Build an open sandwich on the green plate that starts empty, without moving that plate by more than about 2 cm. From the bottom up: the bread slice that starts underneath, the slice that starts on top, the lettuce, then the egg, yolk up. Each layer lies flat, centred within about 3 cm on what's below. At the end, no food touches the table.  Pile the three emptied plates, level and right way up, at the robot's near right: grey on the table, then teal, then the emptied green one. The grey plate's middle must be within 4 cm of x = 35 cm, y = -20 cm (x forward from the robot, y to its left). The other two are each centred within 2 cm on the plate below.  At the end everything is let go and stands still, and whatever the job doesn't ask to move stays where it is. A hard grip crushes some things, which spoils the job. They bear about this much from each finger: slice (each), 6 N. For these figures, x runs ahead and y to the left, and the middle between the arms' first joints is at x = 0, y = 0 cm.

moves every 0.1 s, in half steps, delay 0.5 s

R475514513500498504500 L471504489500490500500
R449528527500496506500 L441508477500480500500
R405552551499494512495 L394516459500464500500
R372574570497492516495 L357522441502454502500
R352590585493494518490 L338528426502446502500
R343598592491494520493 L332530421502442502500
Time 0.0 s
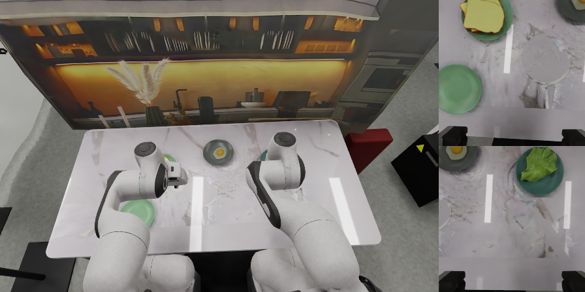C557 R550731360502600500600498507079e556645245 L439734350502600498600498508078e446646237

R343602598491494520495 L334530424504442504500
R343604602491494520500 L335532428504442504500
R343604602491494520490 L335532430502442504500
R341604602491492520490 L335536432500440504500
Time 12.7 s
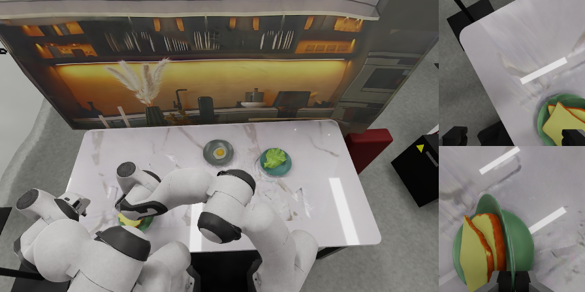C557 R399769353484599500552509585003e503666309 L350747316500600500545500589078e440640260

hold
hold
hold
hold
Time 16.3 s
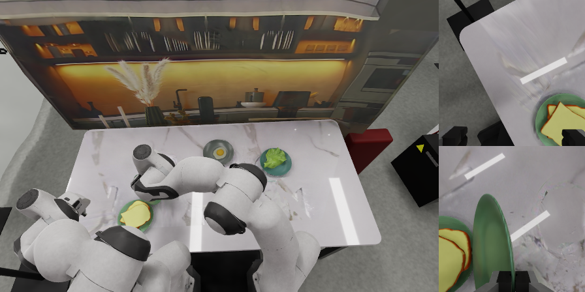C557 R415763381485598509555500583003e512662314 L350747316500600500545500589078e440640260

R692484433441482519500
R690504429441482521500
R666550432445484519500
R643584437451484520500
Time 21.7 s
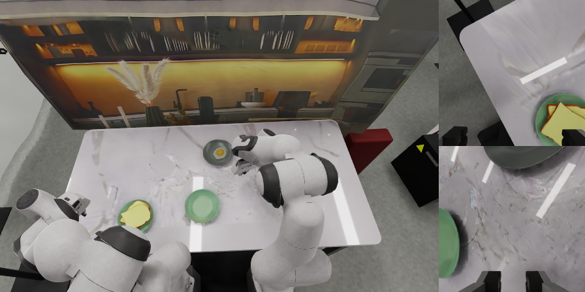C557 R530785393458588477578548541020e552654323 L350747316500600500545500589078e440640260

R673486531500582500500
R666506536500580502500
R660530542500576502500
R628552538500562502500
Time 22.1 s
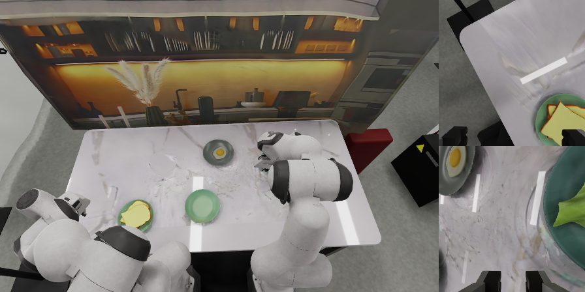C557 R562784398453588497588547504020e561653321 L350747316500600500545500589078e440640260

R600564535500550502500
R557550527500534502500
R525530521500522502500
R507510518500512500500
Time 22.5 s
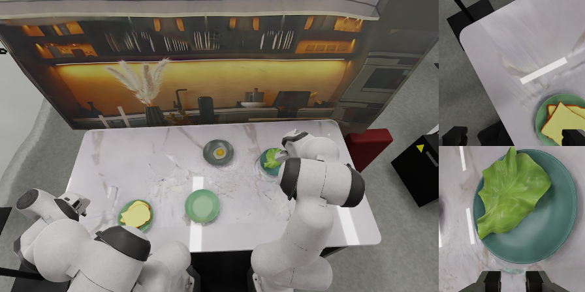C557 R585783401455588513585547475020e567655322 L350747316500600500545500589078e440640260

R501498516502510500500
R499492512502508500500
R498492510502508500500
R498494506502506500500
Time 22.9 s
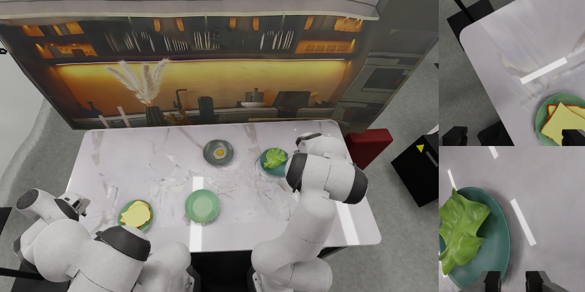C557 R597792403457588520579547460020e573660327 L350747316500600500545500589078e440640260

R498496504
R498496500
hold
hold
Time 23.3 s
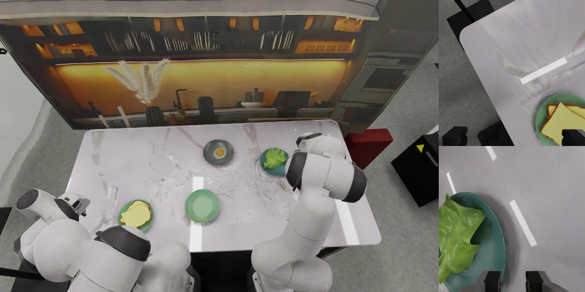C557 R597792405458588521578547458020e573661328 L350747316500600500545500589078e440640260

hold
R498498498
R498498498
R498498498
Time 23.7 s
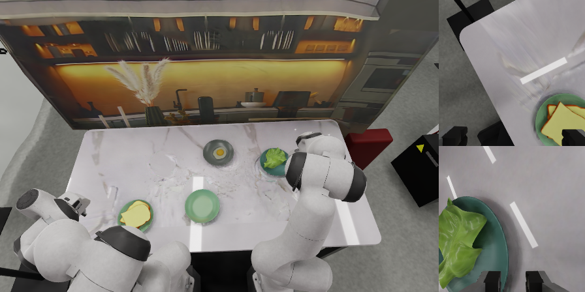C557 R597792405458588522577547457020e573661328 L350747316500600500545500589078e440640260

R500498496
R500498496
R488514503
R478530509
R469544512500500500496
R465556514
R471558515
R477556515498496498505
R485550517
R489546521
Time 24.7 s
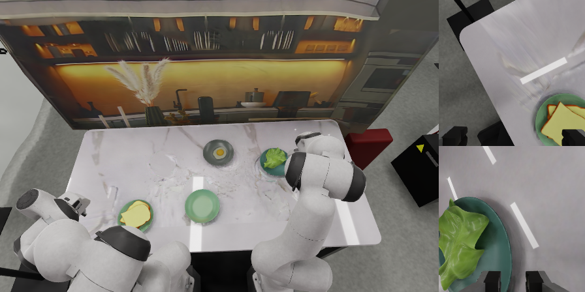C557 R595793407458588523576548457019e572661329 L350747316500600500545500589078e440640260

R495536520502496500496
R499528518
R503524514
R503522512502496500507
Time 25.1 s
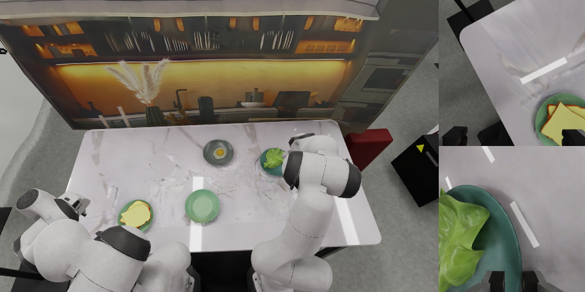C557 R590798407459588522576547455014e572664332 L350747316500600500545500589078e440640260

R505520512
R503520510
R503520510
R504516506
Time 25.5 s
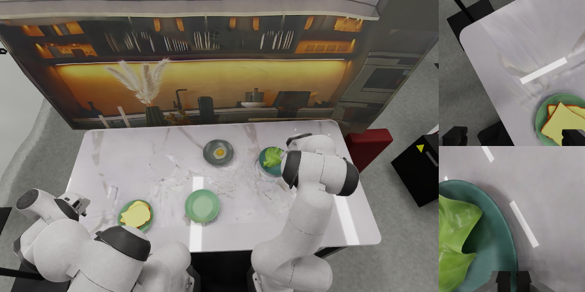C557 R588800408459588522576547455008e571665334 L350747316500600500545500589078e440640260

R502510504
hold
hold
hold
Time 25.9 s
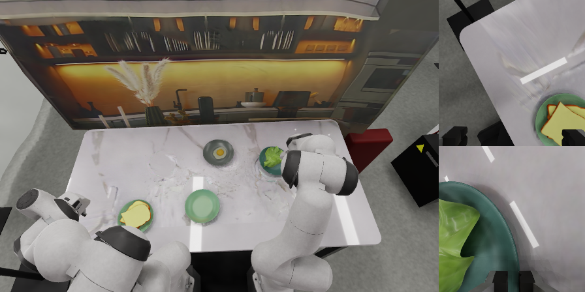C557 R589802409459588522577547456009e572667335 L350747316500600500545500589078e440640260

hold
hold
hold
hold
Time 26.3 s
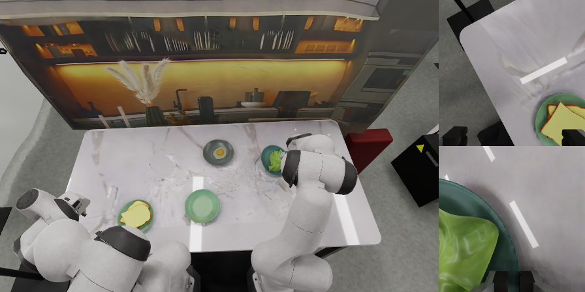C557 R589803409458588521577547457009e572668336 L350747316500600500545500589078e440640260

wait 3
R500480502506500508496
R498460504509500514500
R496446502515500527495
R494434498520500539500
R494420496524500545500
R496410492524500545500
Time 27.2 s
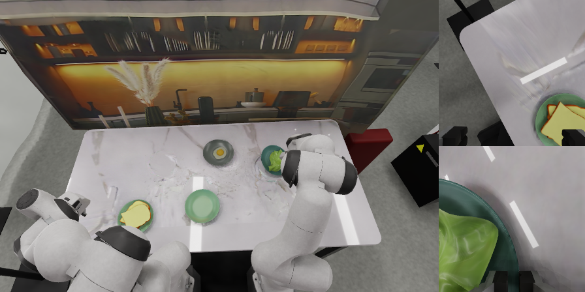C557 R589803409458588522577547457006e573668335 L350747316500600500545500589078e440640260

R494402492520498535505
R490396492515498527500
R486414491509498516500
R483434489505498512500
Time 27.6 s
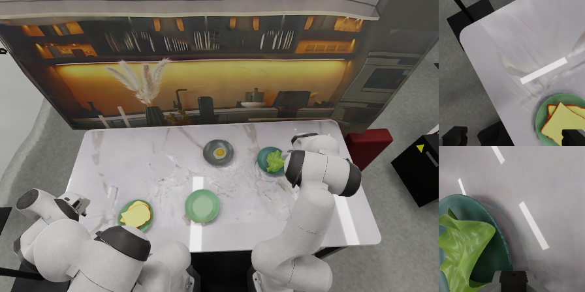C557 R588799411447580529570560461000e576667333 L350747316500600500545500589078e440640260

R481454483502498508500
R483468477500498508500
R485474475498500508500
R487474475498500508500
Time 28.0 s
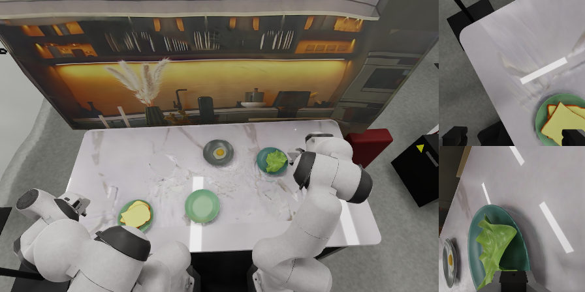C557 R590789412437569535561572466000e580664330 L350747316500600500545500589078e440640260

R491474478
R495478484
R497484490
R496492496
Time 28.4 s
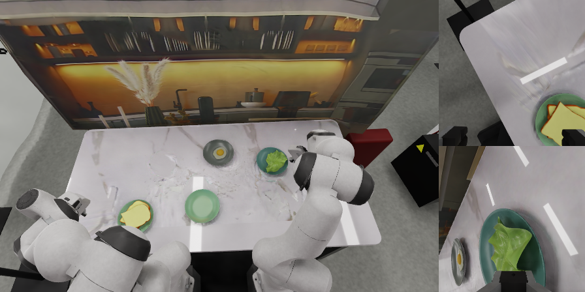C557 R589787413436568536560573468000e579663328 L350747316500600500545500589078e440640260

hold
R498506502
R502508502
R504508502
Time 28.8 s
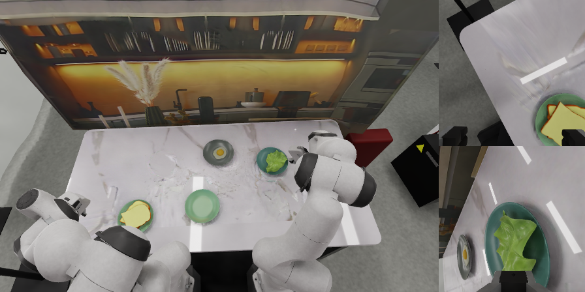C557 R588783410434566536558575468000e579661326 L350747316500600500545500589078e440640260

R504508504
R504508502
R504508504
R504508504
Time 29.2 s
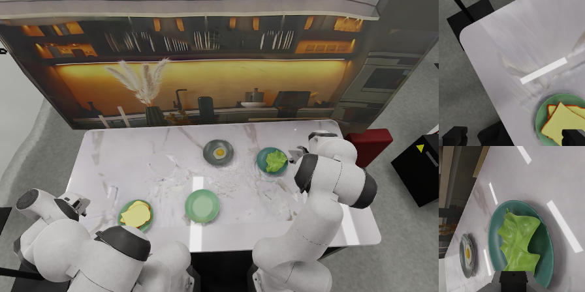C557 R587783410434566536557575467000e578660325 L350747316500600500545500589078e440640260

R504508504
R504506504
R504504506
R506502506
R504500506
R504500504
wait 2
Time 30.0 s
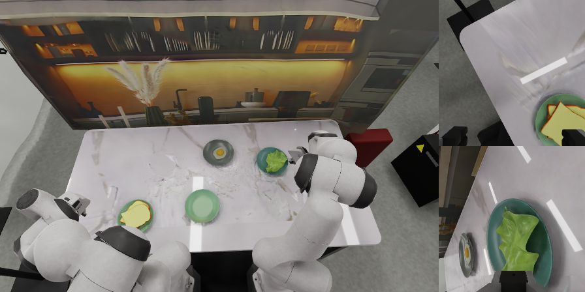C557 R587784410434566535558575467000e579660325 L350747316500600500545500589078e440640260

hold
hold
R494500502500484498514
R488502505498468496506
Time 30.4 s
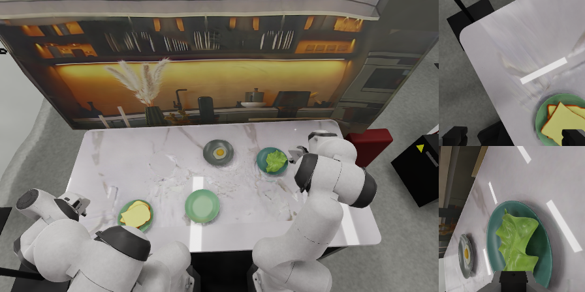C557 R587784411434566535558575467000e579661326 L350747316500600500545500589078e440640260

R477500513498446494500
R469500520498430494500
R463502524498422494507
R463506528498416494507
R463508528500414494508
R467508526502412494506
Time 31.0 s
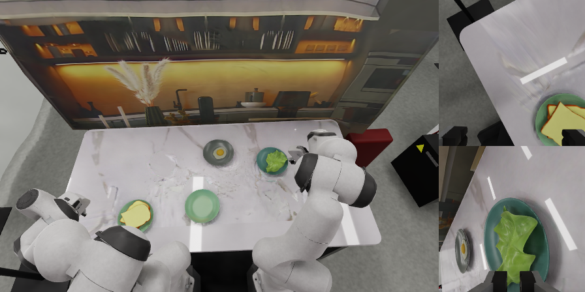C557 R587784410433569527564572474000e579662327 L350747316500600500545500589078e440640260

R469508526504410496506
R469508526504410496505
R469506528504410498506
R467506528506410498505
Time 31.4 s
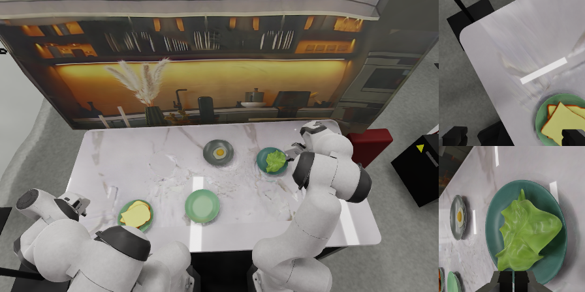C557 R582783413432573497573568500003e578666332 L350747316500600500545500589078e440640260

R467504528506410500505
R467502528506408500500
R467502528506408502505
R467500528506408502500
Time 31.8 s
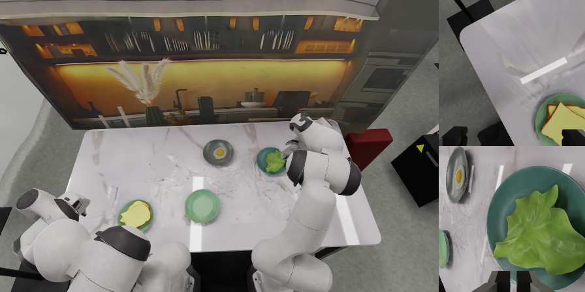C557 R578785416446577467568564536007e575674339 L350747316500600500545500589078e440640260

R467500526506408502505
R467500526506408504500
R467498524506410504505
R467496524506410506500
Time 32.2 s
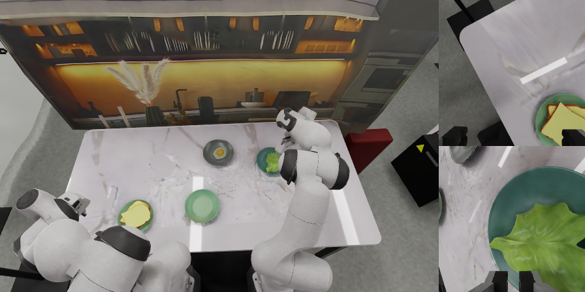C557 R574785419464580452552560561010e571679344 L350747316500600500545500589078e440640260

R467496522506410506505
R467496522506408508500
R467500524508408508505
R467500524507408510500
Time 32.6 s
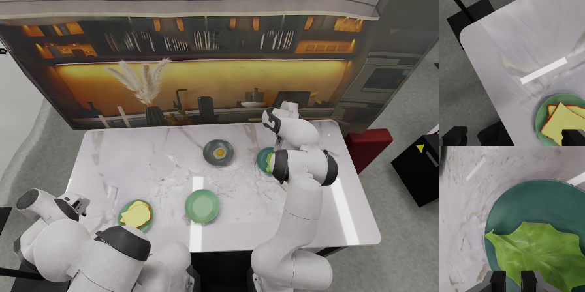C557 R570786423490583445521556580013e565683348 L350747316500600500545500589078e440640260

R465502520505408510506
R465500514505410510500
R470496504503422510500
R474490497501434510500
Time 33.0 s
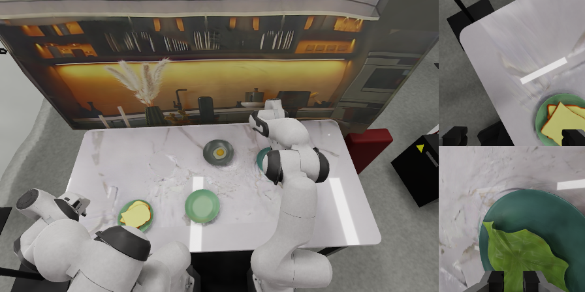C557 R566786428516585450480553583016e559684349 L350747316500600500545500589078e440640260

R485486489500454508500
R491482484500472506500
R495484482498484506500
R495484480498488504500
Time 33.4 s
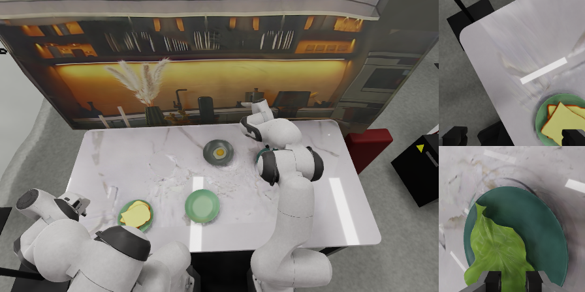C557 R562788433532587463448549570020e556683348 L350747316500600500545500589078e440640260

R495486482498490504500
R495488482498490504500
R495490482498492504500
R495494484
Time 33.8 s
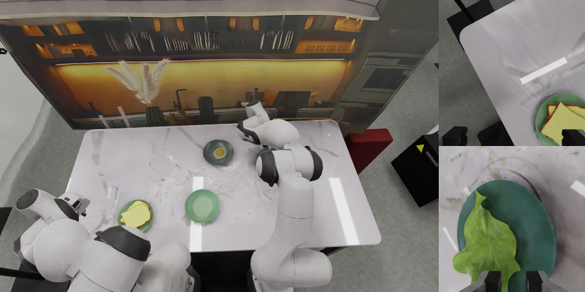C557 R561788434535588467439548563020e555681348 L350747316500600500545500589078e440640260

R497498488
R496502492
R498504498
R498504502
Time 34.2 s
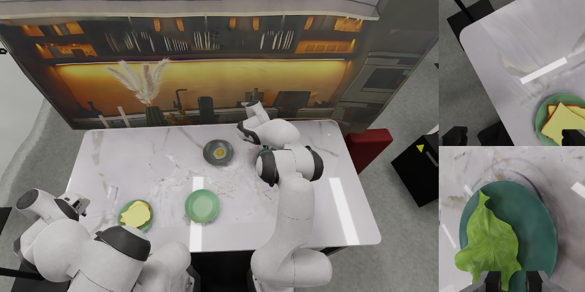C557 R560787433535588468437547561020e555680347 L350747316500600500545500589078e440640260

R498504504
R500502504
R500502504
R500502504
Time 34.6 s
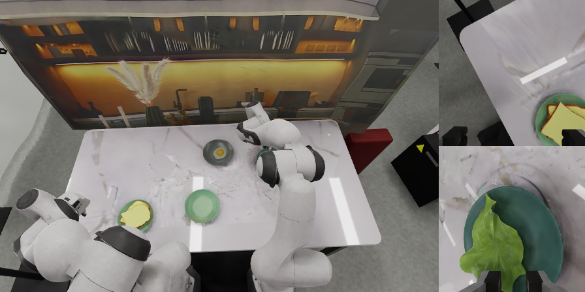C557 R560786431535588468435548560020e555678346 L350747316500600500545500589078e440640260

R500502504
R500502504
R500502504
R500502504
R502520504502504502500
R506536502504506504500
R510552500506508506500
R512564497506508506500
R512562491504508504500
R511556487504508502500
R509544484502508500500
R509534484502506500500
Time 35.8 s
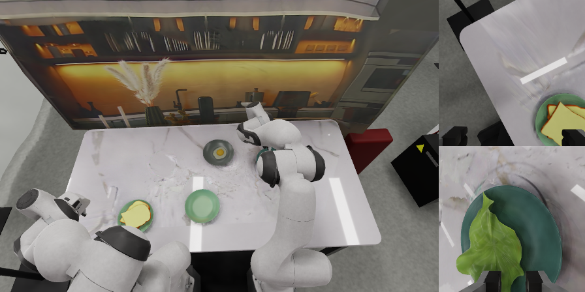C557 R561788432534589469435545561020e556679346 L350747316500600500545500589078e440640260

R509528482
R511526483
R509520484
R507516488
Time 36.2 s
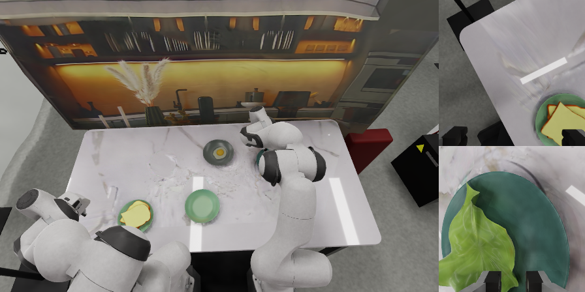C557 R563797431530590470435543563020e558682348 L350747316500600500545500589078e440640260

R504510490
R502508492
R502506494
R502506494
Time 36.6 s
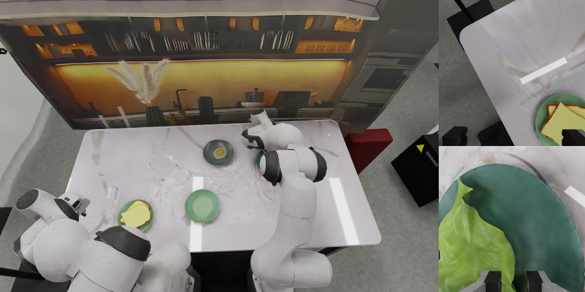C557 R564799430529591470435542563020e558682348 L350747316500600500545500589078e440640260

R502506494
R502504496
hold
hold
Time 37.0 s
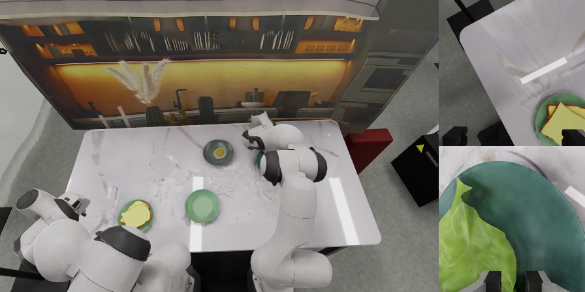C557 R564800429529591470435542563020e559682348 L350747316500600500545500589078e440640260

hold
hold
R500500500500498498496
R500502500
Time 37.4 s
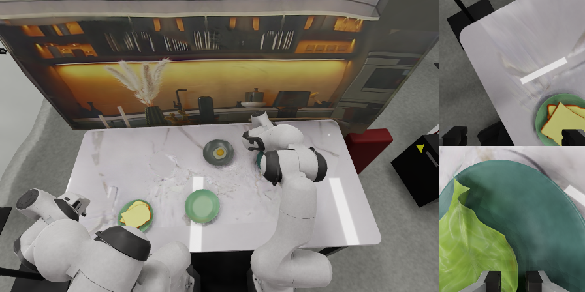C557 R564801428529591470436542565020e559682348 L350747316500600500545500589078e440640260

R500504498500498498495
R502504498
R504506498
R504506498
R504504498500500498495
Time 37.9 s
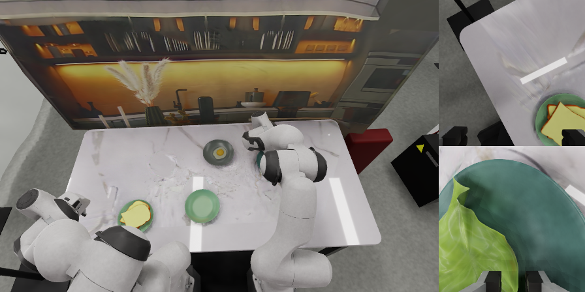C557 R564801428530591470436542565011e559682348 L350747316500600500545500589078e440640260

R504504498500500500495
R504504500
R504504498
R502504498
R502504498
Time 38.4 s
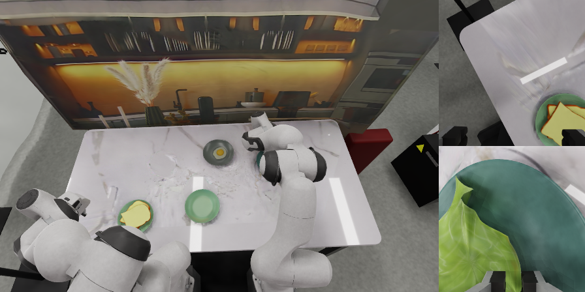C557 R564801428530591470436542564011e558682348 L350747316500600500545500589078e440640260

R502504498
R502504498500500500495
R502504498500500500495
R502504500500500500495
R502504500500500500509
hold
R502502500
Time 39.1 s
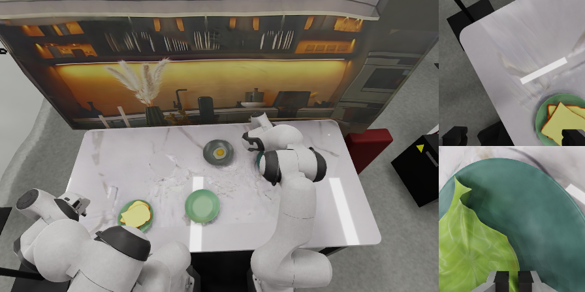C557 R564801428530590470436543564007e558682348 L350747316500600500545500589078e440640260

hold
R500492500
R500482500
R500466500
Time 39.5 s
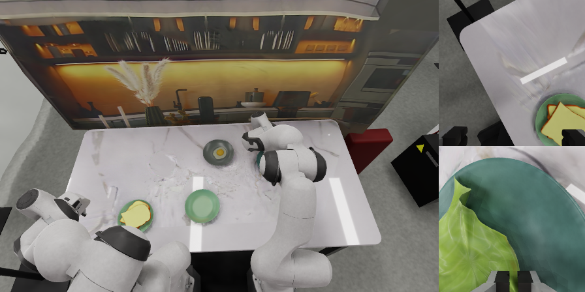C557 R564801428531590470436543564006e558682348 L350747316500600500545500589078e440640260

R498450500
R498428500
R496408498
R494396494
R493392490
R491412486494500502500
R489436483494500504500
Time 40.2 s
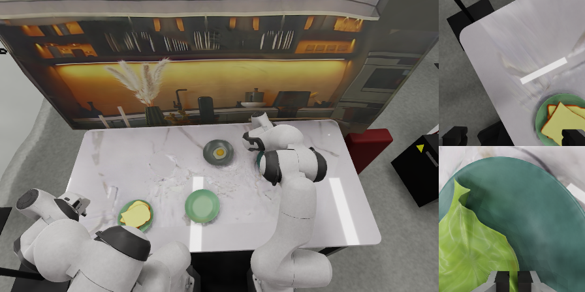C557 R565799429531591471437542565006e558681347 L350747316500600500545500589078e440640260

R489456481492498504500
R489468481492498506500
R489470483492498506500
R489468485492498506500
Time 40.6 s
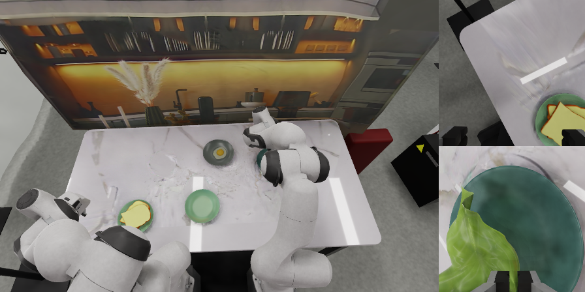C557 R566790430532591473438542566006e558677345 L350747316500600500545500589078e440640260

R489470489494500504500
R490474494
R494486496
R498496498
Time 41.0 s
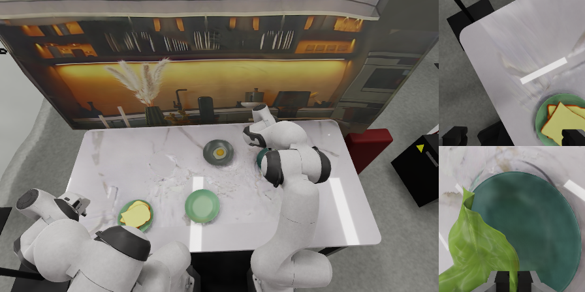C557 R566788429532591472437542566006e558675343 L350747316500600500545500589078e440640260

R500506498
R502508500
R502508502
R502506504
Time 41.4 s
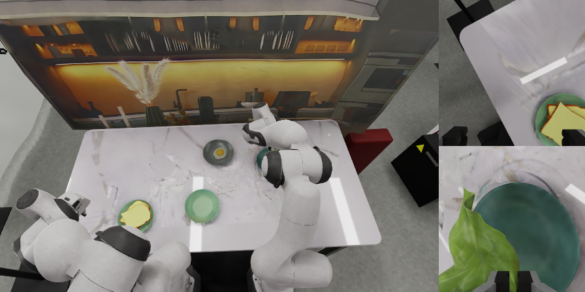C557 R565784428531590470437543565006e558674343 L350747316500600500545500589078e440640260

R502504504
R502504506
R502504506
R500504506
